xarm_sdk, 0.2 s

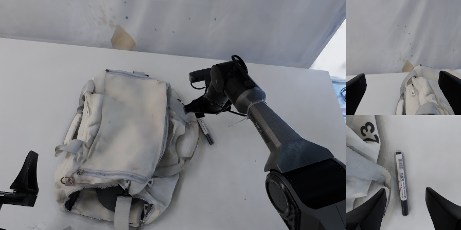R 459 -82 88, 20 8 -98, 42 -91 1, 55. L 184 305 259, 99 5 10, 6 -100 -6, 98. Camera 83 -32 640, 53 8 -84, 15 -99 0
right.set_servo_cartesian([459.4, -82.0, 88.0, 179.5, -12.4, 24.6])
right.set_gripper_position(472)
left.set_servo_cartesian([183.8, 304.5, 259.3, -29.5, -83.1, -147.2])
left.set_gripper_position(850)

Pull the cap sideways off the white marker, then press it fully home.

right.set_servo_cartesian([459.9, -80.8, 86.1, 179.6, -12.2, 24.9])
right.set_gripper_position(441)
